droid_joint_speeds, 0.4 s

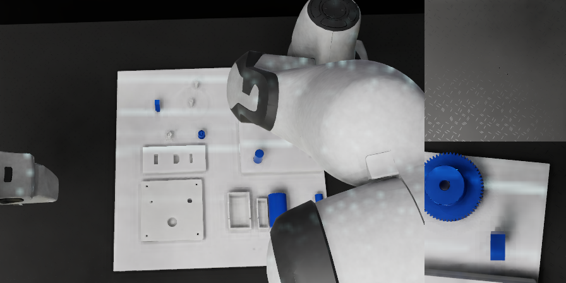R joints 29 27 -23 -128 21 151 31, 539 -204 80, -1 0 -100, 8 -100 0, 30. L joints -7 -5 16 -162 3 157 50, 368 298 133, 1 -1 -100, 0 -100 1, 33. Camera 147 -23 1006, 32 -2 -95, -6 -100 0

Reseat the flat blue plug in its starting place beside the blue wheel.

[0.00, -0.01, 0.00, 0.00, 0.01, -0.02, 0.01, 0.62, 0.00, 0.01, 0.00, 0.01, 0.00, 0.00, 0.00, 0.57]
